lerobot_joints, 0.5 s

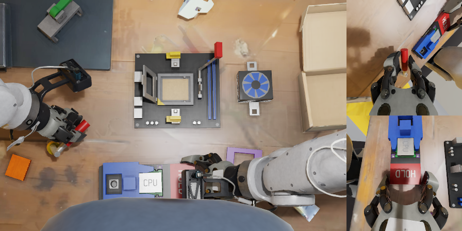R joints 7 -74 -76 -102 -21 8 -31, 219 -34 19, -7 77 -63, 100 9 0, 87. L joints -5 -32 37 -103 -11 -11 -38, 304 199 88, -10 -45 -89, -61 -68 41, 18. Camera 197 -6 1036, 16 1 -99, 6 -100 0
{"right_j1.pos": 6.7, "right_j2.pos": -74.1, "right_j3.pos": -76.1, "right_j4.pos": -102.3, "right_j5.pos": -20.6, "right_j6.pos": 8.2, "right_j7.pos": -30.7, "right_grip.pos": 73, "left_j1.pos": -5.3, "left_j2.pos": -32.0, "left_j3.pos": 36.8, "left_j4.pos": -103.0, "left_j5.pos": -11.0, "left_j6.pos": -10.7, "left_j7.pos": -38.0, "left_grip.pos": 15}

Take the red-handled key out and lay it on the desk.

{"right_j1.pos": 6.7, "right_j2.pos": -74.0, "right_j3.pos": -76.1, "right_j4.pos": -102.2, "right_j5.pos": -20.4, "right_j6.pos": 8.2, "right_j7.pos": -30.6, "right_grip.pos": 39, "left_j1.pos": -7.7, "left_j2.pos": -33.9, "left_j3.pos": 46.7, "left_j4.pos": -111.9, "left_j5.pos": 23.5, "left_j6.pos": 21.2, "left_j7.pos": -37.5, "left_grip.pos": 0}
